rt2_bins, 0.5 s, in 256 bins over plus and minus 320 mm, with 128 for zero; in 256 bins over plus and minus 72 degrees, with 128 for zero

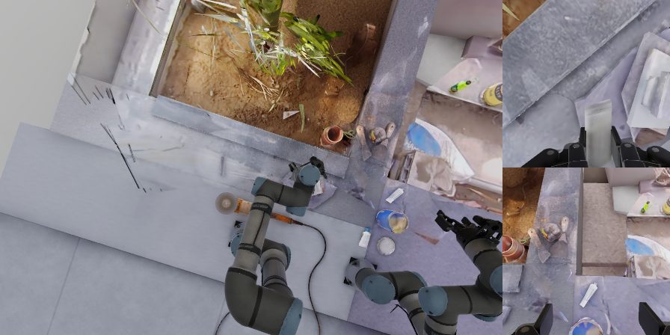R 379 -360 425, 50 1 -87, 2 -100 0, 87. L 367 161 115, 0 0 -100, -64 -77 0, 27. Camera 282 353 1422, 5 2 -100, 30 -95 0

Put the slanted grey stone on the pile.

0 128 128 128 128 128 128 0 118 107 133 128 128 116 255
